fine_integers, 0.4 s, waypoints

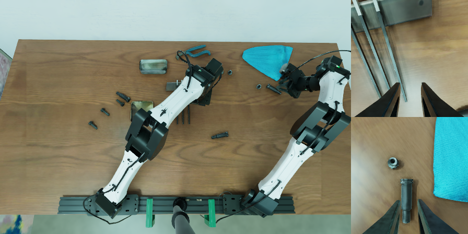R 488 -441 56, 37 44 -82, 83 -55 8, 20. L 403 -65 79, 16 -4 -99, -18 -98 1, 26. Camera 33 34 909, 34 -2 -94, 0 -100 2
48828,-44088,5626,-24490,-13638,-8348,1977,40348,-6484,7924,30968,-2809,2539,2578

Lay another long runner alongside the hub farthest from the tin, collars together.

48827,-44091,5624,-24476,-13628,-8358,1974,33699,-11297,9329,28906,-11710,2040,2636
